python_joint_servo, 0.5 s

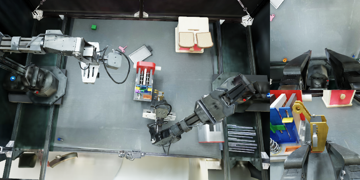R joints 33 43 3 -51 102 148, -47 -105 51, 96 -7 -27, -8 -100 -1, 27. L joints -1 -13 10 1 87 -2, 1 172 258, 0 -9 -100, -100 1 0, 29. Camera -277 1 1035, 26 2 -97, 4 -100 -1
right.servo_j([0.578, 0.756, 0.047, -0.883, 1.783, 2.585])
right.gripper.move(0.027)
left.servo_j([-0.017, -0.224, 0.181, 0.014, 1.525, -0.027])
left.gripper.move(0.029)

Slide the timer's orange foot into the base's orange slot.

right.servo_j([0.576, 0.777, 0.022, -0.908, 1.791, 2.564])
right.gripper.move(0.000)
left.gripper.move(0.030)
